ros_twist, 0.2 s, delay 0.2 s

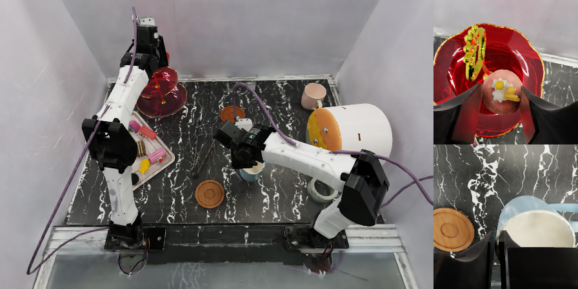R 224 -57 127, 44 2 -90, 5 -100 1, 6. L 593 254 268, 87 21 -45, 23 -97 -1, 43. Camera -125 9 848, 51 2 -86, 0 -100 -2

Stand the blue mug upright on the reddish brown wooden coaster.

right_twist: {linear: {x: -0.060, y: 0.130, z: 0.005}, angular: {x: 0.00, y: 0.01, z: 0.39}}
right_gripper: {position: 0.000}
left_twist: {linear: {x: 0.000, y: 0.000, z: 0.000}, angular: {x: 0.00, y: 0.00, z: 0.00}}
left_gripper: {position: 0.000}
